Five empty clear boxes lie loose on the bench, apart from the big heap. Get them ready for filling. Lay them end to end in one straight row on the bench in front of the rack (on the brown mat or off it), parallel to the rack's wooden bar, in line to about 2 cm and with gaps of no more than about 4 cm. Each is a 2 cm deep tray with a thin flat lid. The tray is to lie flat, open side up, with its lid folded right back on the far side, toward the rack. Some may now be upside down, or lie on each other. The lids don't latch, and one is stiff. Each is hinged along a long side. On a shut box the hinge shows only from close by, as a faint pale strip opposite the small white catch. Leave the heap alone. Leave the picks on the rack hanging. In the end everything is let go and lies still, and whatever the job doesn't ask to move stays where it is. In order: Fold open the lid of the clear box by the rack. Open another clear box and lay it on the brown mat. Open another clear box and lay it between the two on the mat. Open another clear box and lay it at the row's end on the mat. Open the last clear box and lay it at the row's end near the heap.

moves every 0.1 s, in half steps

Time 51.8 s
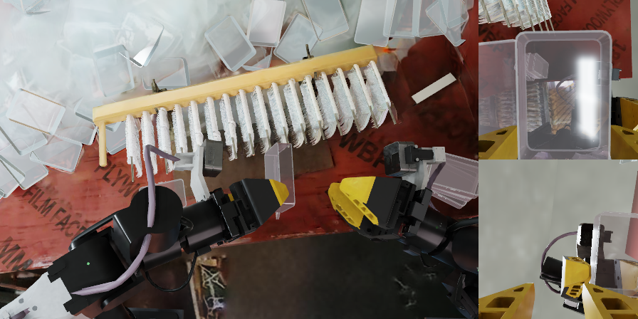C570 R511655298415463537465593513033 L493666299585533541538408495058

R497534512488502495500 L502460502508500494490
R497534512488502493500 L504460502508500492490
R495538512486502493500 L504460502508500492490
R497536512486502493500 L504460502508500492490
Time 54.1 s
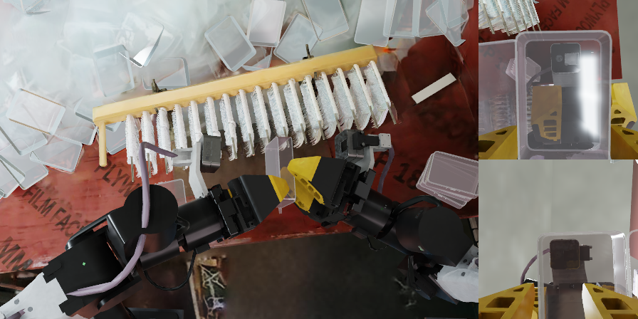C570 R495656306416465541463593505033 L493662299586529543536407492058

R473480518
R483486511
R488488505
R488488503
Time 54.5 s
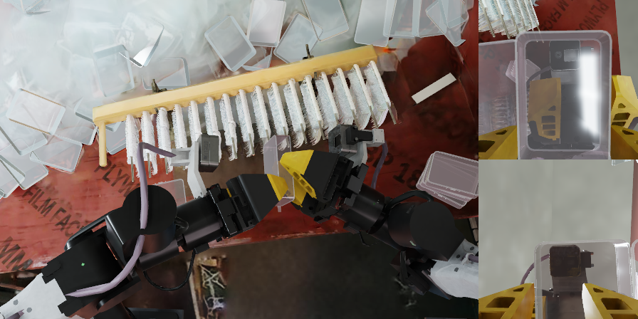C570 R493656307416465542463593504033 L493661300585529544536407492058

R490488503
R490488503
R490488503
R490488503
R490488503
R492490500504500502468 L502502498
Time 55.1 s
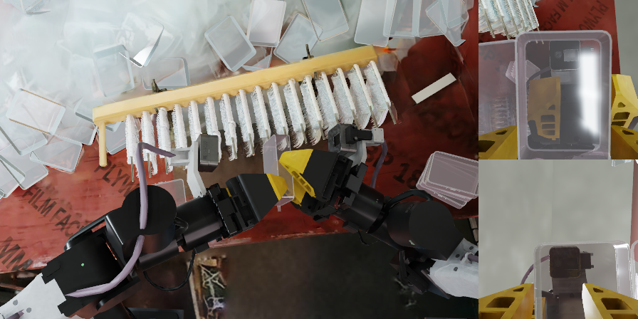C570 R493655308417464543463593505022 L492661300585529544536407492058

R492490498504500502468 L502502498
R490498499502498498489 L506498496
R488506495 L506496494500506498490
R488506495 L506496494500506498490
R488506495 L506496494500506498490
R488506495 L506496494500506498490
R488506495 L506496494500506498490
R488506495 L506496494500506498490
R488506495 L506496494500506498490
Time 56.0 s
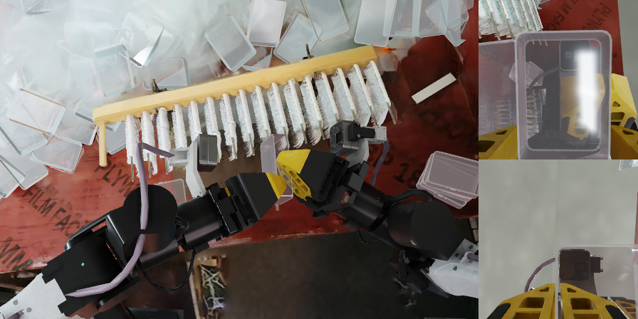C570 R494654308418462543461592508002 L492662300584530545537407493058

R488506495 L506496492500506498514
R488506495 L506496492500506498510
R490504495 L504496492500506498531
R492498494 L502498494498504498523
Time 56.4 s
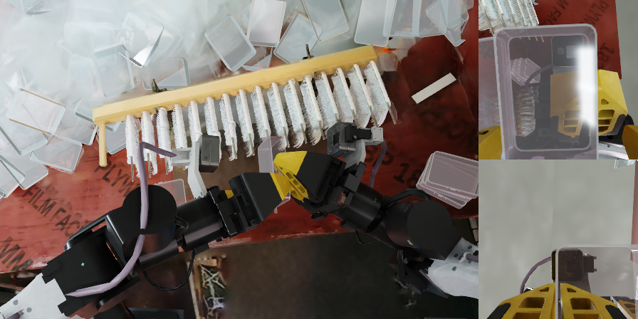C570 R493655308417464543463593506002 L493661299586529542536407491086

R496498498 L490496495498500500513
R500494498 L478494493
R504496500 L459488486
R510496499 L445482483
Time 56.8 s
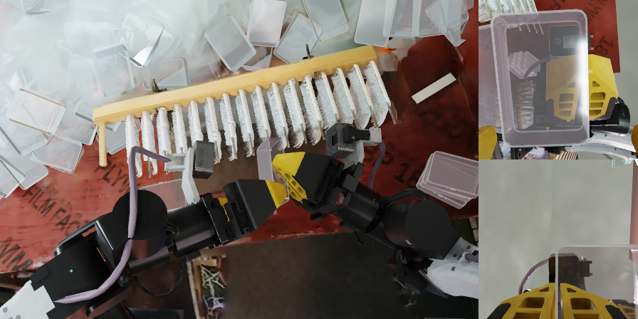C570 R492655308417465543464593505002 L490660295587530540536407492093

R516498499 L459486490
R522502497 L476490503502494498500
R521518481507498490499 L489502511500494502500
R518534465511494479499 L491510513498492504500
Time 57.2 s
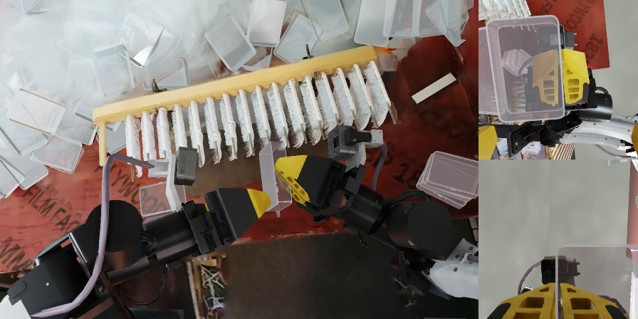C570 R493657307416466542465594505002 L487657293588526539533406489093

R507548448524490463499 L491510515498492504500
R498556436539488450499 L491510515498492504500
R491562438555486441499 L491510515498492504500
R487558441567482440499 L491510515498492504500
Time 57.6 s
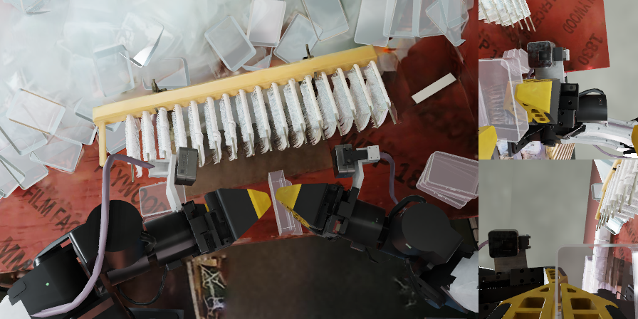C570 R492669300407488535492599510002 L487657293588526539533406489093

R489556449575478442499 L489510515498492504500
R489550453581474445499 L491510513498492504500
R488536461587470449499 L494506508
R486526467589466453499 L496504506
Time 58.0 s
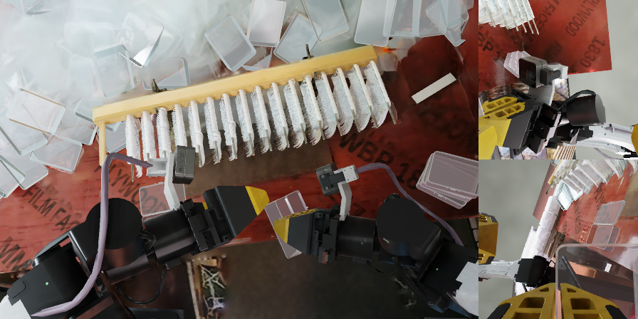C570 R490687292404521521528587541002 L486657294587527540534406490093

R486522473590460455499 L496506506
R489522477588458457499 L496504506
R489522481586454459499 L496504506
R489528485584452457499 L496504506
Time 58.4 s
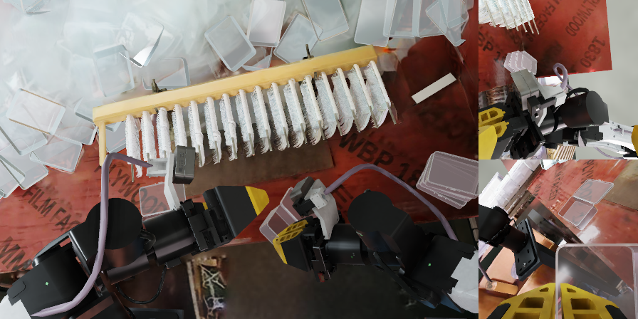C570 R489696286410543510536557574002 L486657294587527540534406490093

R490536493580450455499 L496504506
R490540501578448456499 L496504506
R492538506576446458499 L496504506
R494538508572444456499 L496504506
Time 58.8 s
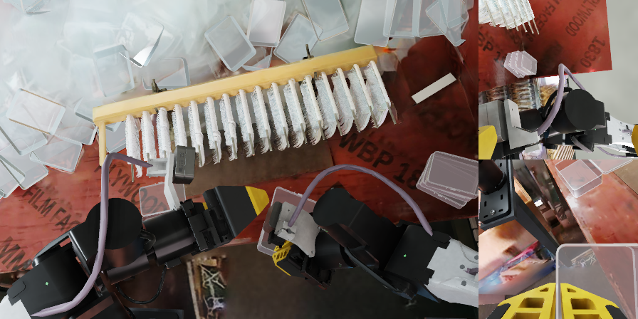C570 R489705283425566502523523595002 L486657294587527540534406490093

R497538516568444458499 L496504506
R495536524564444460499 L496504506
R498534536556448463499 L496504506
R498532542550452465499 L496504506
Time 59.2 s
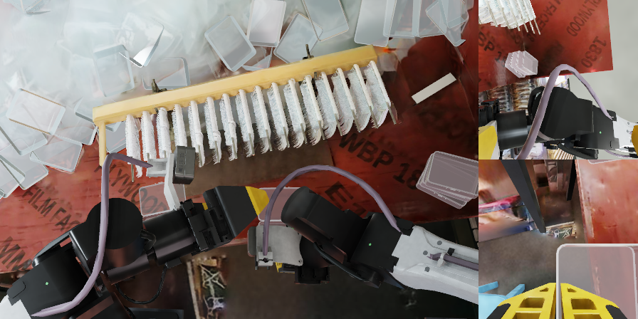C570 R490713285443582501497496600002 L486658294587528541534406491093

R495532550539464476499 L498502504
R493534556527474484499 L498502504
R496526544518486493499 L498502504
R500514536512494497499
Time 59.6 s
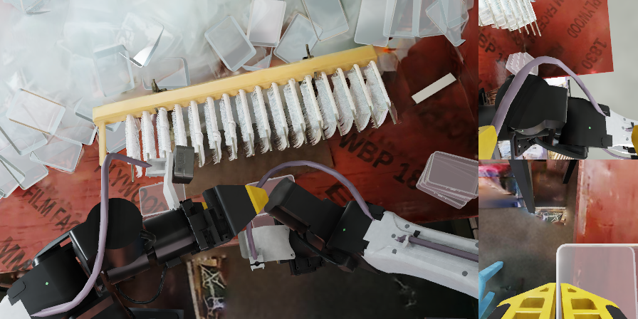C570 R489719289451587503482486597002 L486658294587528541534407491093

R499500526508498502499
R497496522506500504499
R497496520506500504499
R497494520
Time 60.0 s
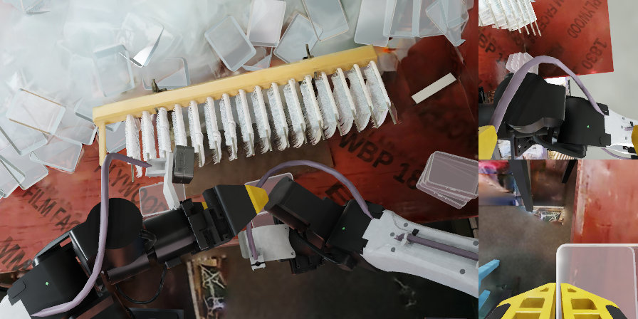C570 R489719290451587504480485597002 L486658294587528542534407491093

R499496518
R499496518
R499496518
R499496518
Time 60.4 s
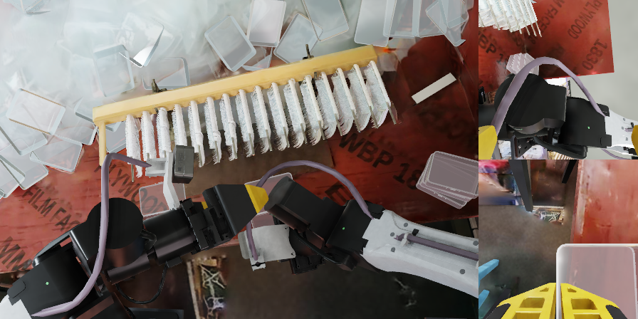C570 R489719290451587504479484597002 L486658295586528542535407491093

R499496518
R501498514
R501498510
R498498504
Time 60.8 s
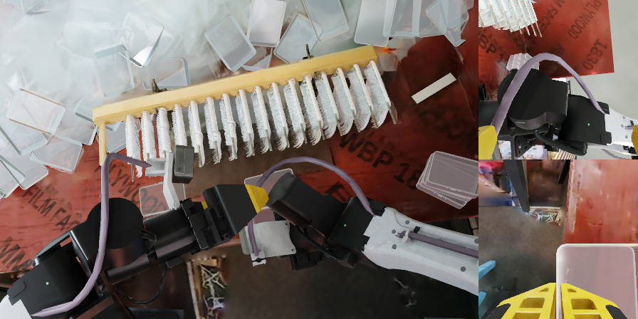C570 R489719292450587506481483597002 L486658295586528542535407491093

R498498504
hold
R498498504
R498498504
R498498504
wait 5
R501508510498502498499
R501518522
R502528532
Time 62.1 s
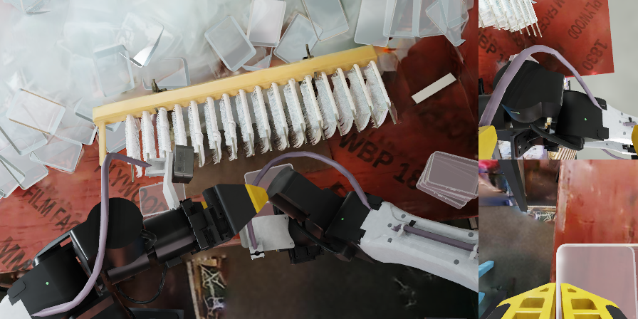C570 R489721296451587507482483597002 L486658295586528542535407491093

R502534536496498496499
R499530526496496498499
R499526514496496500499
R498520498496494502499
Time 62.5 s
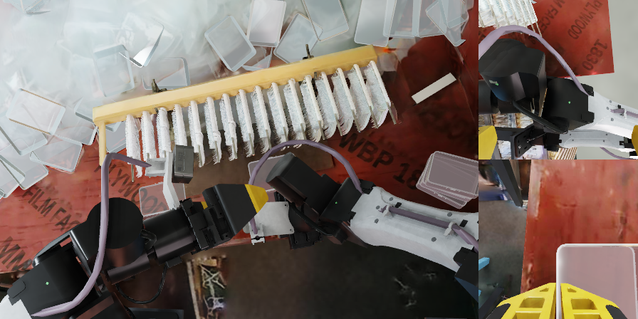C570 R490726302453588507483483597002 L486658295586528542535407491093

R498518492496494502499
R499516488494496500499
R501518486494496500499
R503514486494496500514
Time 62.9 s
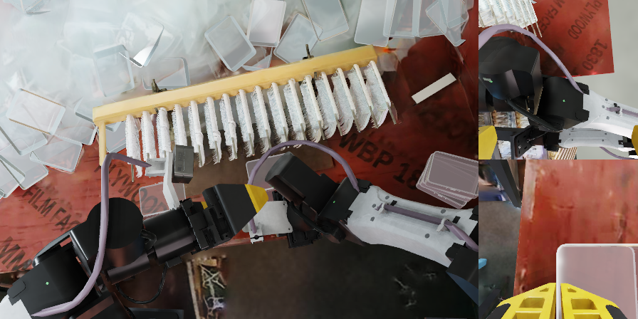C570 R489727302452588508482482597004 L486658295586528542535407491093

R503512484494496500507
R505512484492498498500
R505510484492498498500
R505510484492498498500
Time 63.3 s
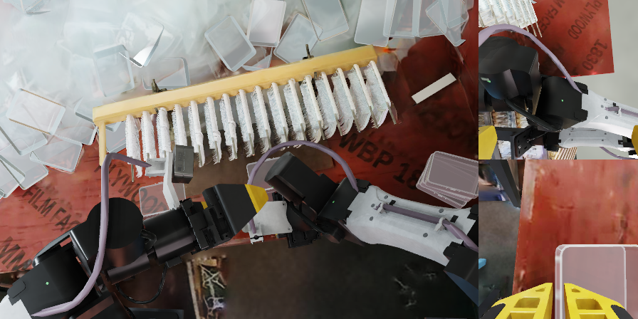C570 R489728302452588508482482597007 L486658295586528542535407491093

R505508484492498500500
R505508484492498500500
R505508484492498500523
R505508484492498500523
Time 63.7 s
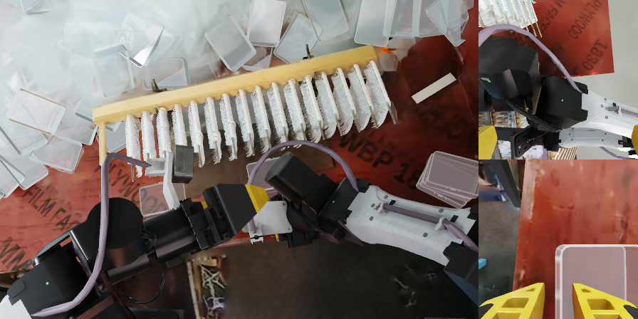C570 R489728302452587507482482597024 L486658295586528542535407491093

R505506484494498500514
R505504486494498498500
R504484492498498502500
R498462496502500508500
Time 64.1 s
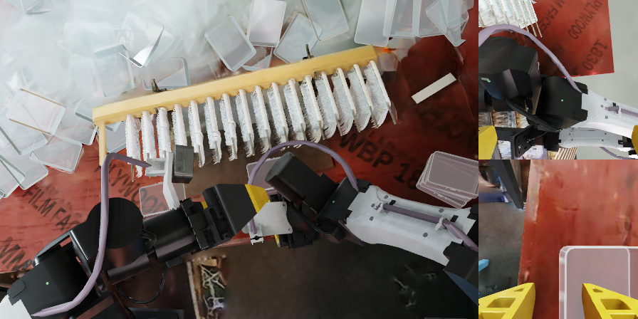C570 R489728302452587506481483597032 L486658295586528542535407491093

R512434501509502512505
R528410504511504515505
R582416505510512505518
R626436501506518496516
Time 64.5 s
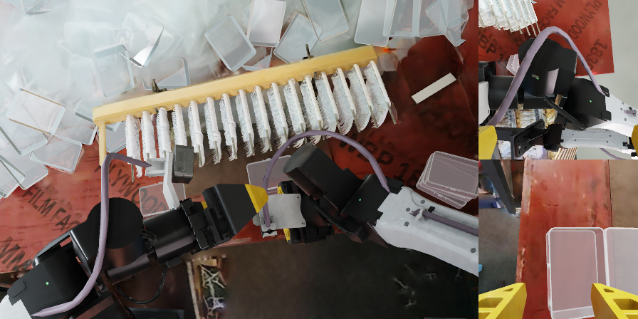C570 R496716303448585512487479597049 L486658295586528542535407491093

R654454499503524486524
R659458505507526482517
R657458511511530479525
R661462513515534477517
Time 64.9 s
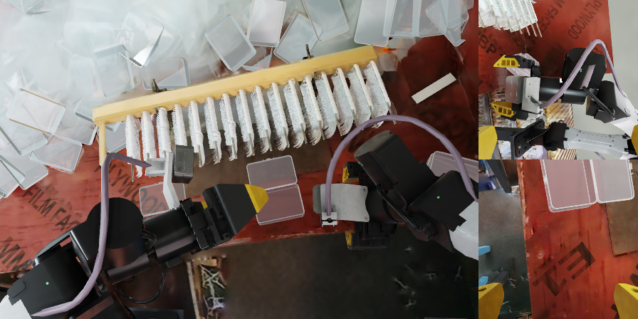C570 R523708304459589520502480598082 L486658295586528542535407491093

R661462515517538475516
R663462519517542473509
R659464521518542471500
R655464519516542467500
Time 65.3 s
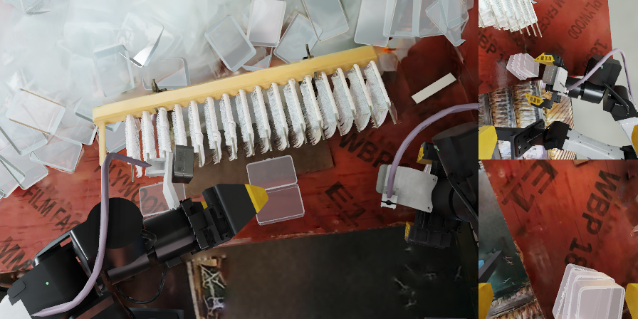C570 R549702307476591533524472593094 L486658295586528542535407491093

R617484519512530471500
R583500523511520477500
R545510521509510483500
R525522515505504488500
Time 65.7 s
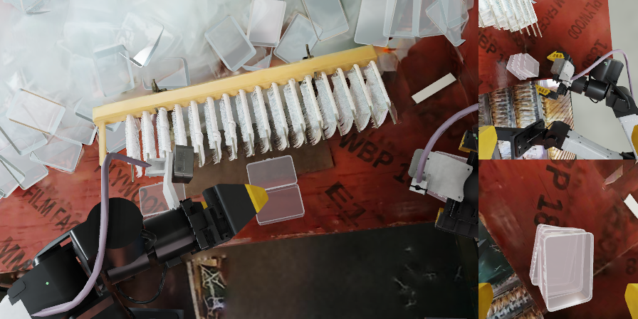C570 R560700311488591541532465588094 L486658295586528542535407491093

R514526499499502490500
R512520493498502492500
R510510493498502494500
R510508495
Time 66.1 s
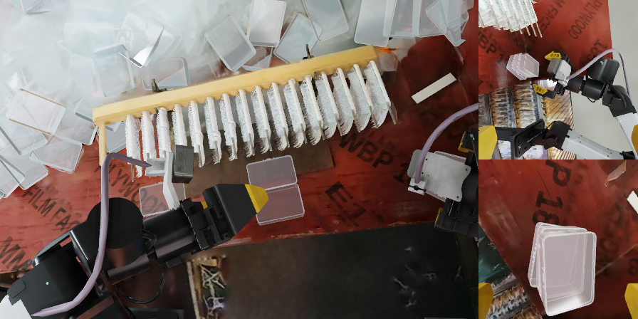C570 R561703311489591540532465588094 L486658295586528542535407491093

R510508495
R510506495
R508506496
R508504496
R508504496
R506504496
R506506496
R506504496
R506506496
R506504496
R506504496
R506504496
R506506496
R506504496
R506504494
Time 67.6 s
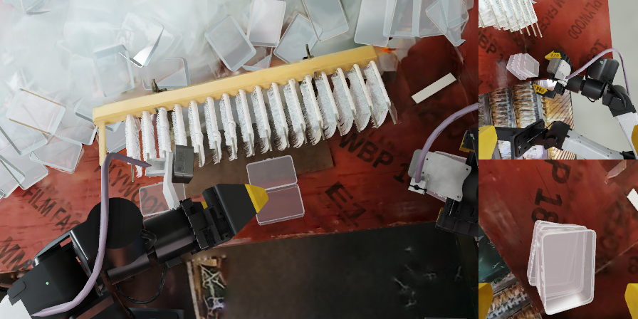C570 R561703312490591540532464588094 L486658295586528542535407491093

R504504496
R504504494
R504504494
R504504494
R504504494
R504504494
R504504496
R502502496
hold
